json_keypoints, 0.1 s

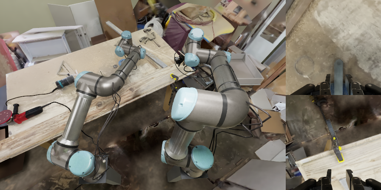R 622 -303 244, 26 3 -97, -12 99 0, 32. L 878 73 36, 10 -3 -99, -95 30 -10, 32. Camera -143 -10 1034, 55 -1 -84, -4 -100 -2
{"right": {"points": [590.7, -306.6, 359.8, 624.8, -328.9, 244.0, 618.5, -277.5, 243.8]}, "left": {"points": [866.6, 76.0, 154.9, 853.7, 80.5, 32.9, 902.9, 64.8, 38.2]}}

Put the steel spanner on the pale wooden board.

{"right": {"points": [590.7, -306.7, 359.9, 624.8, -329.1, 244.1, 618.4, -277.5, 243.9]}, "left": {"points": [867.9, 75.9, 136.9, 854.2, 80.9, 15.0, 903.9, 65.0, 20.0]}}
